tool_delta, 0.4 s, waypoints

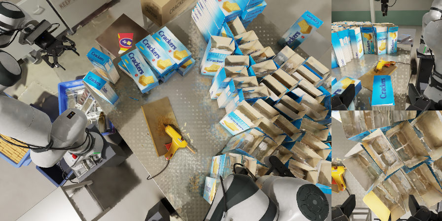R 287 777 -75, 0 100 -1, 63 0 -78, 89. L -428 837 450, 75 30 -58, -61 0 -79, 89. Camera 1173, 0 97 26, 100 0 0

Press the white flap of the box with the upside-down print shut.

done
